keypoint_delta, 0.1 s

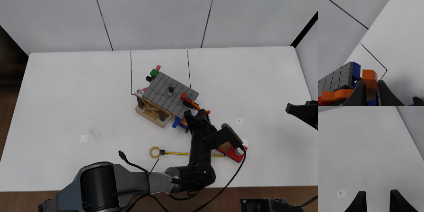R 376 542 248, 21 72 66, 96 -1 -28, 21. L 126 690 295, 17 37 91, 59 71 -39, 9. Camera 861, -2 90 43, 100 2 0

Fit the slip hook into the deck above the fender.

R500500500496500501504500499 L496492503503499498511514493
